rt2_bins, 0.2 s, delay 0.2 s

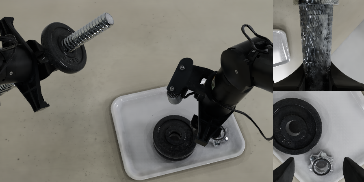R 285 -143 86, 8 8 -99, 88 -48 3, 64. L 376 146 176, 51 -50 -70, 86 33 39, 21. Camera 9 15 707, 48 -4 -87, -7 -100 0

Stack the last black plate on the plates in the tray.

0 132 149 132 148 118 112 72 128 128 128 128 128 128 255
